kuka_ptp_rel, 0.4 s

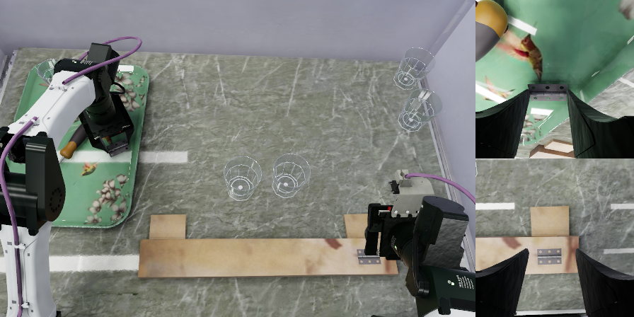R joints -9 41 32 -38 -3 -8, 212 -332 111, 68 -4 -73, 0 -100 6, 61. L joints -8 134 112 -61 -5 -35, 449 246 26, 13 8 -99, 47 -88 -1, 48. Camera -5 3 856, 45 -5 -89, -1 -100 6

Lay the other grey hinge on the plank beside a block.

R: GRIP(61.9)
L: PTP_REL {A1 -0.03, A2 0.13, A3 0.39, A4 -0.45, A5 -0.05, A6 -0.05}
L: GRIP(41.0)
